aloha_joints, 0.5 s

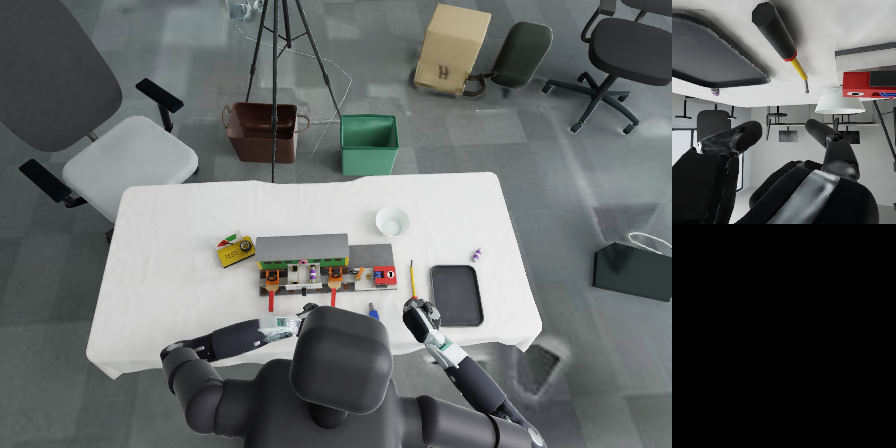R joints 2 -64 20 -127 118 -11 16, 314 -251 100, 86 -20 -47, 22 97 0, 39, tips 17 11 127, 21 79 147, 6 39 86, -11 34 83, -29 33 81. L joints -32 29 -55 -111 -104 -32 -39, 267 80 43, 59 7 -80, 3 -100 -7, 17, tips -35 14 128, -32 65 144, -11 34 85, 6 36 82, 22 39 80. Camera -10 -12 1197, 46 2 -89, 7 -100 2
[-0.558, 0.506, -0.958, -1.939, -1.813, -0.557, -0.677, 0.17, -0.035, 0.014, 0.128, -0.032, 0.065, 0.144, -0.011, 0.034, 0.085, 0.006, 0.036, 0.082, 0.022, 0.039, 0.080, 0.040, -1.123, 0.341, -2.210, 2.056, -0.183, 0.277, 0.38, 0.017, 0.011, 0.127, 0.021, 0.079, 0.147, 0.006, 0.039, 0.086, -0.011, 0.034, 0.083, -0.029, 0.033, 0.081]

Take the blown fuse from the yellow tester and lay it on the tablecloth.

[-0.565, 0.488, -0.994, -1.870, -1.864, -0.534, -0.627, 0.00, -0.035, 0.014, 0.128, -0.032, 0.065, 0.144, -0.011, 0.034, 0.085, 0.006, 0.036, 0.082, 0.022, 0.039, 0.080, 0.040, -1.123, 0.341, -2.210, 2.056, -0.183, 0.277, 0.44, 0.017, 0.012, 0.127, 0.021, 0.078, 0.147, 0.006, 0.039, 0.086, -0.011, 0.034, 0.083, -0.029, 0.033, 0.081]
